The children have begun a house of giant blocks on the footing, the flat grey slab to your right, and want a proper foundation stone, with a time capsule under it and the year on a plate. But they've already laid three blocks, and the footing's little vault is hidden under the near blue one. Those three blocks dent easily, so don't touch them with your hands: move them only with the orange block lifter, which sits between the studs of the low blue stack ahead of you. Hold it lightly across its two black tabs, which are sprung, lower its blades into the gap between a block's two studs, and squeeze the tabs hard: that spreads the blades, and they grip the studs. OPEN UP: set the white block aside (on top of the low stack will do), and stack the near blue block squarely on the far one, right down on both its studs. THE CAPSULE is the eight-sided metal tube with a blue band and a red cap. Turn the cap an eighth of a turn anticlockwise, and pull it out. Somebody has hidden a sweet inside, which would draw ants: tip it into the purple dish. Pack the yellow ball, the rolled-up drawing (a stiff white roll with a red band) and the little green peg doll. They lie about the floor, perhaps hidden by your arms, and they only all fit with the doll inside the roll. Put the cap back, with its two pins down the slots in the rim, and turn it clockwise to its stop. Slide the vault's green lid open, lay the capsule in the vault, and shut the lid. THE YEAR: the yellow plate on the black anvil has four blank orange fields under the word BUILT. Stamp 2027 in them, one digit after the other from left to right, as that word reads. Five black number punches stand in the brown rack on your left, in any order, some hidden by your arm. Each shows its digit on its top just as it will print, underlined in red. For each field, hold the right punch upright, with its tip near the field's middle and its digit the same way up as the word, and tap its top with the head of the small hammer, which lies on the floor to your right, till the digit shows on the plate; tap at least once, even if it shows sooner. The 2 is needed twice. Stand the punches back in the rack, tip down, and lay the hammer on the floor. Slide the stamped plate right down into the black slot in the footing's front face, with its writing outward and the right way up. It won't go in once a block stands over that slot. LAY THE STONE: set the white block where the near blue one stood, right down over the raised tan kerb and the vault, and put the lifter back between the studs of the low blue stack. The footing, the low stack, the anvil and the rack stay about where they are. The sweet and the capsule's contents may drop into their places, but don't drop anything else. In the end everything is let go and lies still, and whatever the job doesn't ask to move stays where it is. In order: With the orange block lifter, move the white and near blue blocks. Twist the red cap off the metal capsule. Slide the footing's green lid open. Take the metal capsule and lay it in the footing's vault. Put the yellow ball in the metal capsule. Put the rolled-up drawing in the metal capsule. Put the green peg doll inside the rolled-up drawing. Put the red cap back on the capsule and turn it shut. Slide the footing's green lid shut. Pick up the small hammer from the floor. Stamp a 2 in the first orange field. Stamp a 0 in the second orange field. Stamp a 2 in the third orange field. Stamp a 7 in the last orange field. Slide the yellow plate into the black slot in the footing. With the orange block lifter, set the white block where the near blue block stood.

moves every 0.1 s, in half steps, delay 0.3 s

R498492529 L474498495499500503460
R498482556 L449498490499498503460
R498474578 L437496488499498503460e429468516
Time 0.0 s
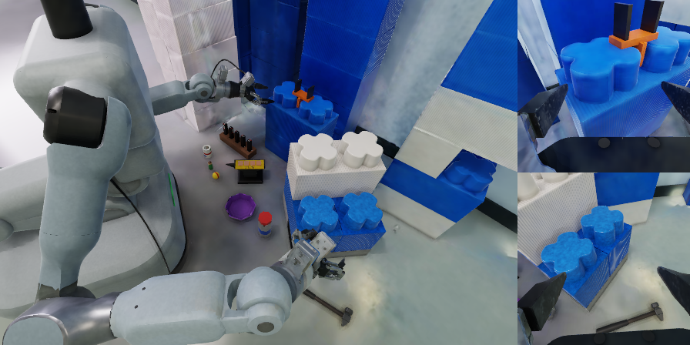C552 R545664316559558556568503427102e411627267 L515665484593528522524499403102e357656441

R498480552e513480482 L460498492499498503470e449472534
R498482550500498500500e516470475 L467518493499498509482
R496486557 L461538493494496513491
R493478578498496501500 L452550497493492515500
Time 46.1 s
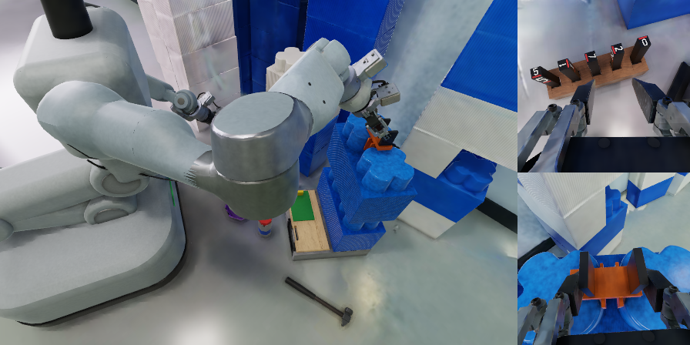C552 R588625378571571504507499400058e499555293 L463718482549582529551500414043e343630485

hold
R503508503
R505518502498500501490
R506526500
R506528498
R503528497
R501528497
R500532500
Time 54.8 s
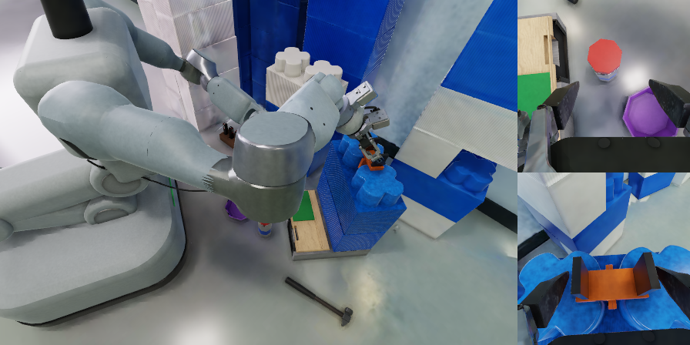C552 R590644379570571503507498400097e502564297 L502712377501588453400502500080e438631476

L506500487505508502500
L506500489504508500500
L505500492503506501500
L503502497
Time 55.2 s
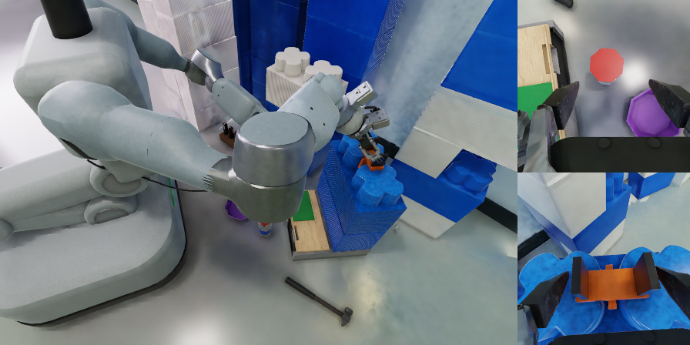C552 R590644379570571503507498400097e502564297 L503712374498590456400501506080e444629472

hold
hold
hold
hold
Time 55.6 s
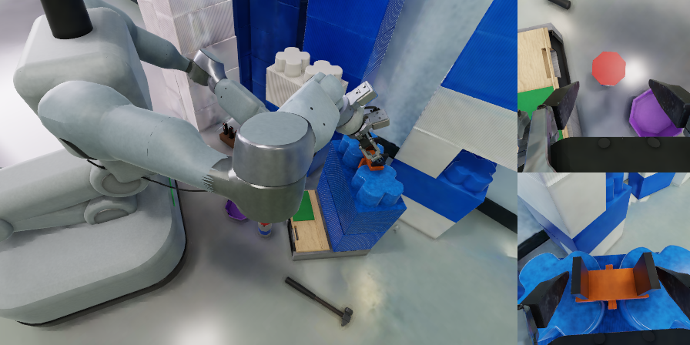C552 R590644379570571503507498400097e502564297 L504712373496591458400500509080e447627469

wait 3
L501516491500504500500
L502534482500506500500
L500528489
L500528494502502499500
L505528490
L499528485500504500500
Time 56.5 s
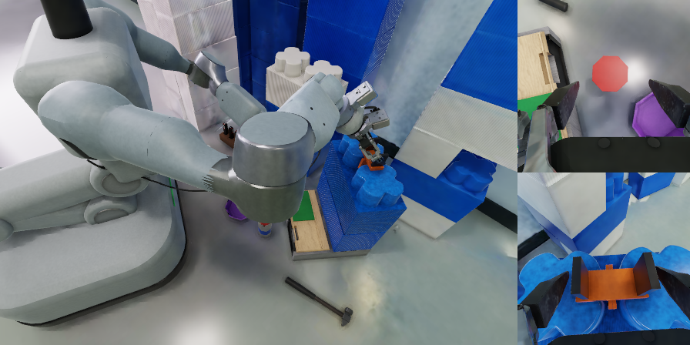C552 R590644379570571503507498400097e502564297 L504715370494590458401500513080e448628466

L500518494
L501516497
L502516495
L499516492500502500500
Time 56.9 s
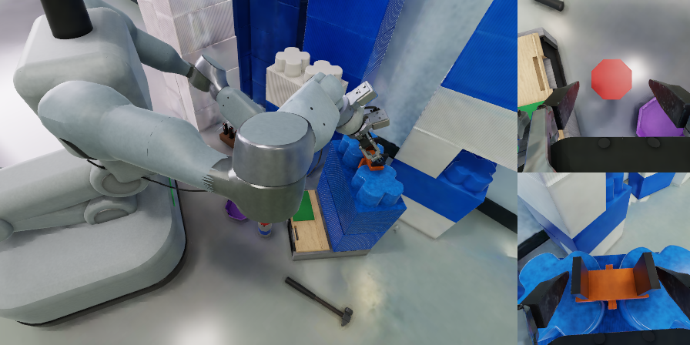C552 R590644379570571503507498400097e502564297 L504720368494591458401500515080e448629463

L500514494
L500516496
L502516493500502500500
L500512496
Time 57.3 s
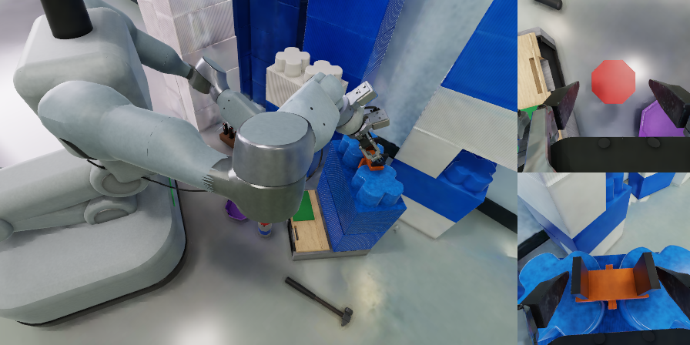C552 R590644379570571503507498400097e502564297 L504723367493591458401500516080e449630461

L500506500
hold
hold
hold
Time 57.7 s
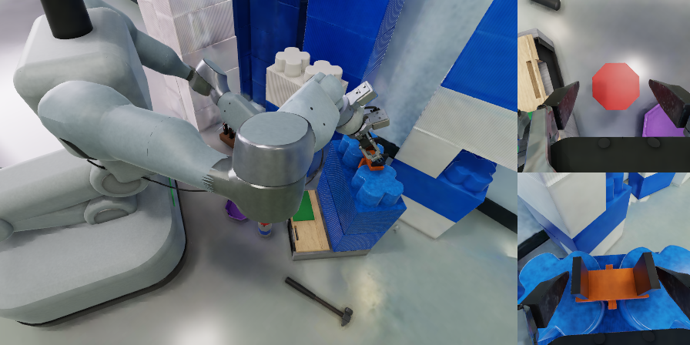C552 R590644379570571503507498400097e502564297 L505725366493591458401500517080e449630459

R480478499 L498502501500500500460
R458458497 L501502502500500500460
R451442501 L501500502500500500460
R450460509502498499460 L501470502500500500460
R447478512500498500460 L501440502500500500460
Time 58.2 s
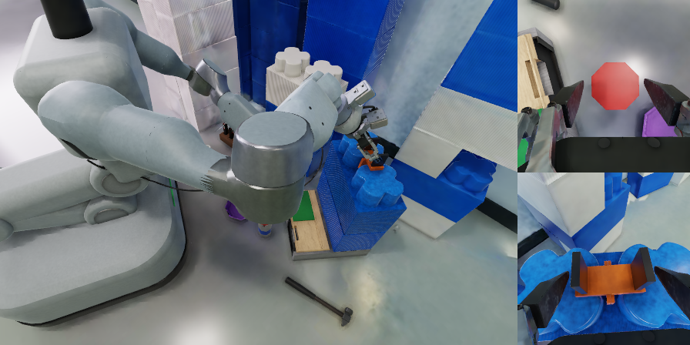C552 R587642378570572503506497400097e501563296 L504725366493591458401500517060e449630459

R453492512501498502460 L503432497497500499460
R461516517501498504471e503514503 L497442497494498502490
R465542520501500504483 L485454510495496508490
R460560524500500506492 L485456516495494510490
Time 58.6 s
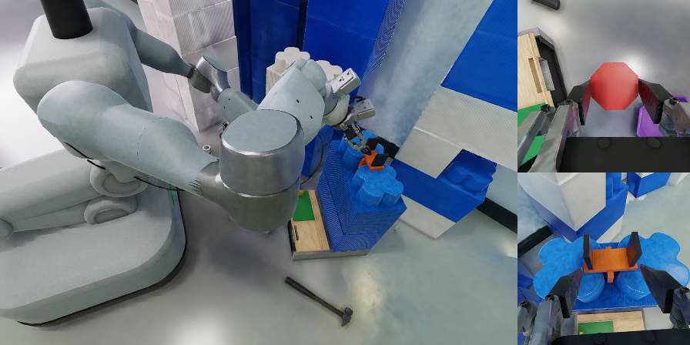C552 R577636379569572503507497400063e500561293 L504719367493591459401499517051e449629462

R460562524500500506500 L480464525494490513490
R463562521500500506500 L471474530492490518490
R465562520500500506500 L467482536493488520490
R467562519500500504500 L467484536491486516490
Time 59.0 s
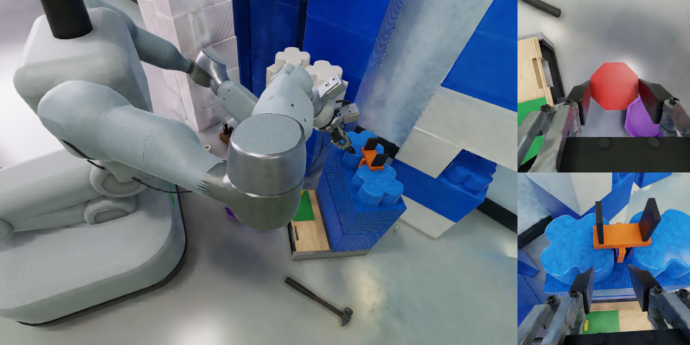C552 R569644383567574504507498400041e501564295 L501711370488589456401494513051e448627467

R469564518500500504500 L462482536489484515490
R468568517498500505500 L461484538489484515490
R472566515500500504500 L462484536489482511490e450500555
R472566515500500504500 L462482536490480508490e443498558
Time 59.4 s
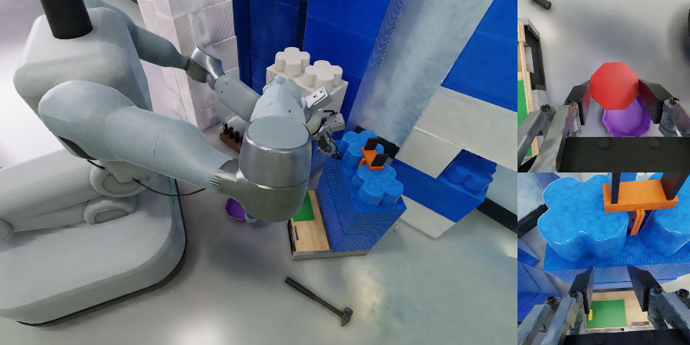C552 R562656387564576504507499400041e504569300 L494708378482585450402482505051e442627475

R472568515500500506500 L461486538491482505490
R472568517 L460484535489480504490
R475568514500500504500 L462482534488478502490
R473568514e504548522 L462482536490478502490
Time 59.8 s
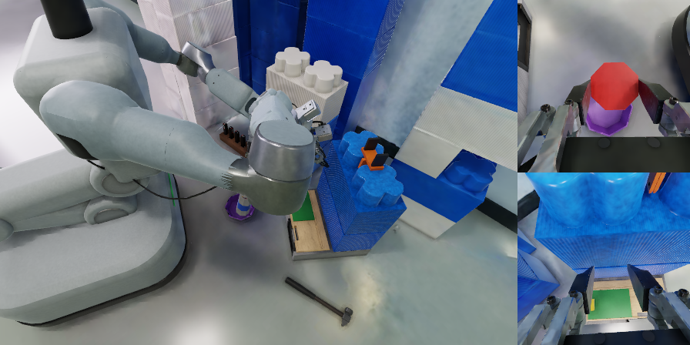C552 R556670391562579504507499400041e506575305 L487707387483580443404474493051e431628487

R476566516501500504500e502550521 L463482533491476499490
R473570514500502506500 L465482531492476497490
R476566516 L464482529492476497490e417480540
R477568513501500502500 L467482525494478496490e422474536
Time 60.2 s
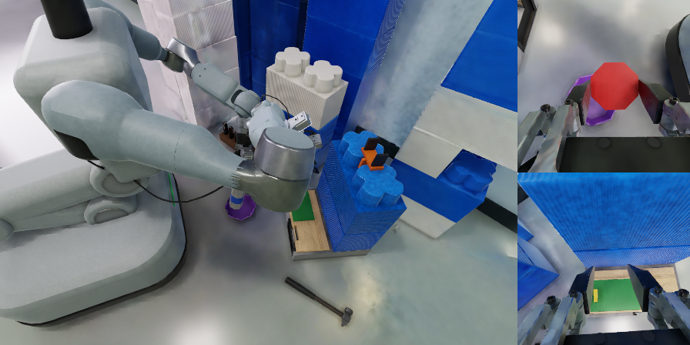C552 R550683394559580504508499400041e508582310 L480705396492576436406472478051e414629496

R476572511500500504500 L468486527496478495490
R478570510 L468484523496478495490
R479568512501500504500e489556517 L471484524498478494490
R478570510e485560512 L474482521497476493490
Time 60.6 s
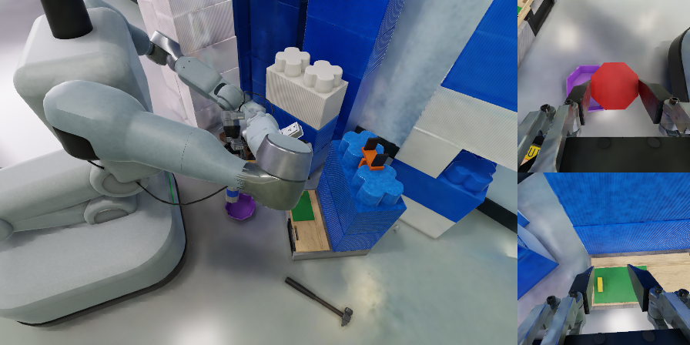C552 R545696398557582504508499400041e508591316 L473703404506574433411474463051e397625504

R478572510500502504500 L473484519499476492490e438460522
R480566514 L472486517500478494490e448456520
R485556512501502502500 L475486514500482494490
R489550504 L479488508500486496490
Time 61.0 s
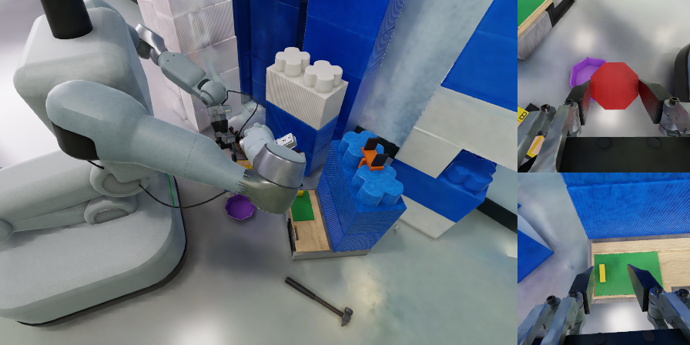C552 R540710400555583504508500400041e506600320 L468702410521574436418477447051e381620508

R491540505501500502500e487534505 L485488506499488496490
R493532503e488528502 L491488504499490496490
R496516501 L490490508500490496490
R503504501 L492488507500488496490
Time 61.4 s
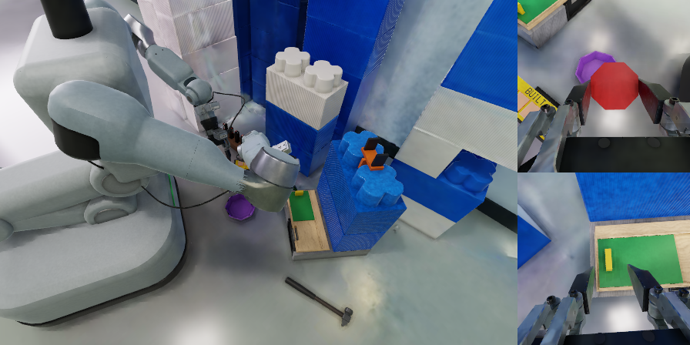C552 R537721403553584504508500400041e504607324 L464701415532574440425481437051e372613511

R505498502 L490490506499490496490
R505498502 L491490504499490496490
R505498502 L491492505500490496490
R504498500 L491490504499490496490
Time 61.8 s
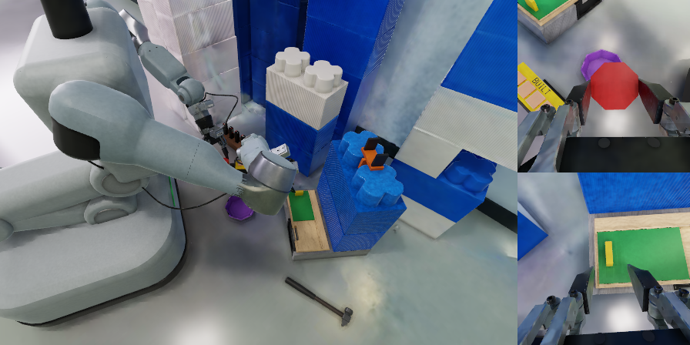C552 R536724403553585504508500400041e503610324 L462700417538573444430484431051e368609511

R503498503 L493490503499492496490
L498492501
L500492496
L503492497
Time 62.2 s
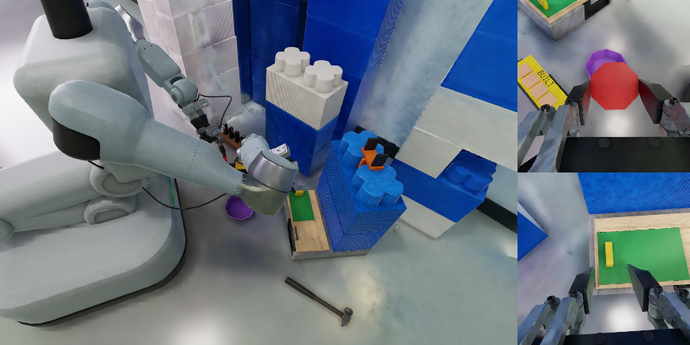C552 R536724403553585504508500400041e503610325 L460700419544573447435486426051e365606512

L503492497
L505492496
L505492496
L505494496
L505494496
L505492496
L503494497
L503494497
L505494496
L505492496
R513516499 L505492496
R522530500 L505494496
R521534494 L504494499
R510522494 L504494499
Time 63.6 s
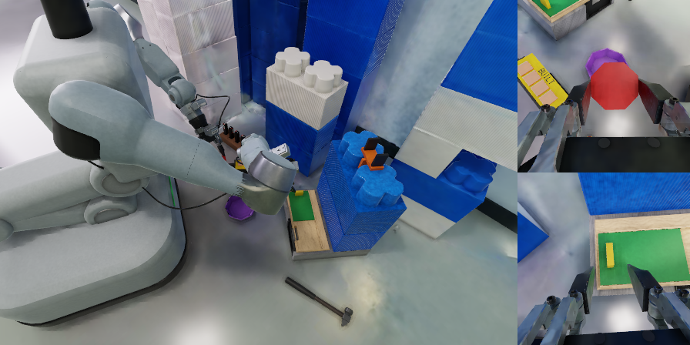C552 R537725403553585505508500400041e503611325 L459700419545572448435486425051e364605512

R507518495 L506494498
R508518499 L505494496
R507520497 L505494496
R507516497 L505494496
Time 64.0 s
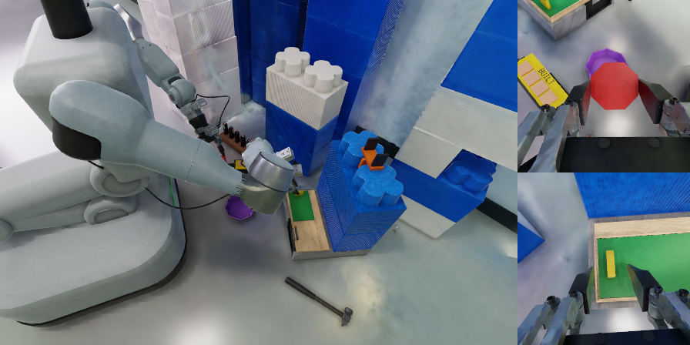C552 R540729403554584505508500400041e502613326 L459700419545572448435486425051e364605512

R505516496 L505494496
R506516498 L504494499
R505516496 L504494499
R503512497 L502496499
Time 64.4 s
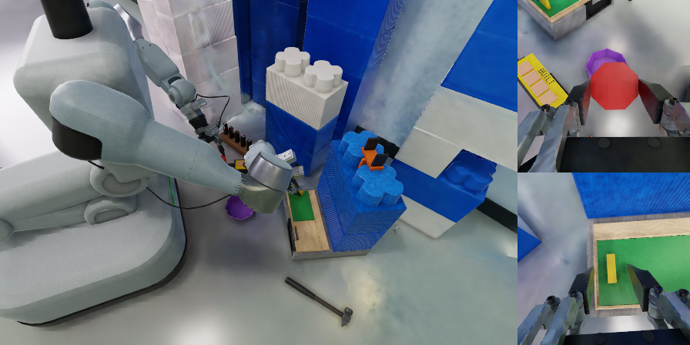C552 R542732403554584505508500400041e502614327 L459700419545572448435486425051e364605512

R499506498499500503492 L502496499
R497504499499500503492 L502496499
R497502499498500501484e496508495 L502496499
R497502499500500500484 L502496499
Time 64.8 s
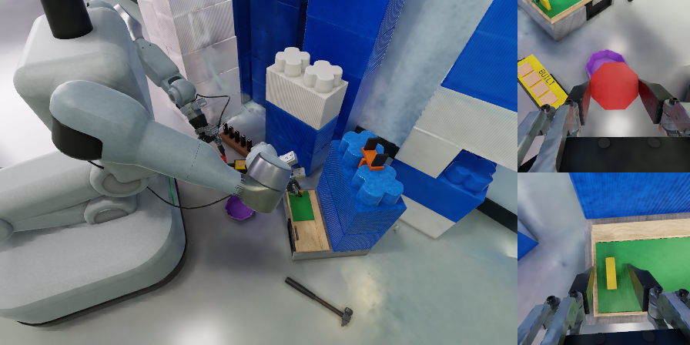C552 R544734403553584504508500400040e501615328 L460699419545572448435486425051e364605512

R495504498501500502484
R498504494498500501485
R499502496498500501488
R497502497500500500490
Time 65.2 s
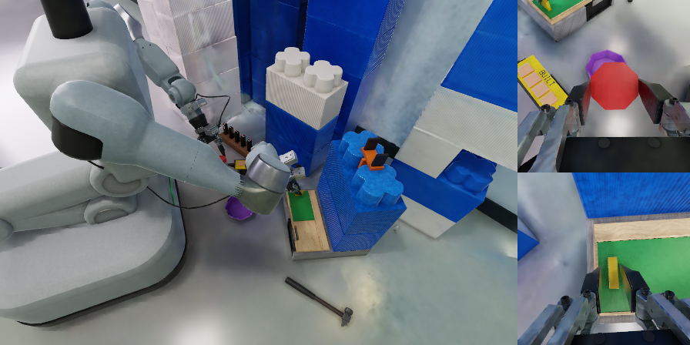C552 R544734404553585504508500400021e501616328 L460699419545572447435486425051e364605512

R497502499500500500492
R497502499500500500495
R497502499498500501495
hold
